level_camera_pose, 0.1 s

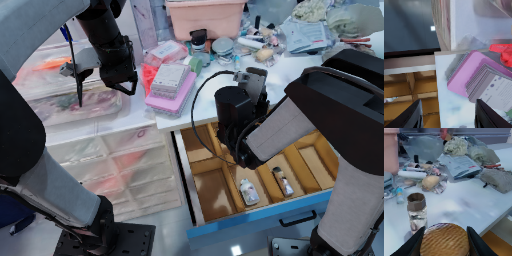R 148 446 451, 47 11 88, 88 -9 -46, 34. L -165 375 411, 3 99 15, -22 -14 97, 46. Camera 567, -4 80 59, 100 5 0
R537611363547511588588491454034 L459594353503599515478486597046

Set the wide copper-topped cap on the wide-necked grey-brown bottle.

R537609362550502587587500450023
